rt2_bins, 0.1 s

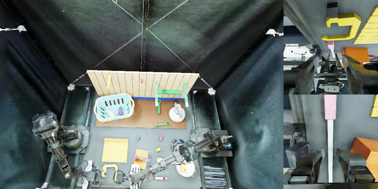R -238 14 37, 0 0 -100, 100 0 0, 26. L -230 230 91, -7 -74 -66, 100 -9 0, 44. Camera -216 12 1228, 44 -1 -90, 2 -100 2

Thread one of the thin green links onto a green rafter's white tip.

0 128 128 128 128 128 128 147 128 128 128 128 128 128 78
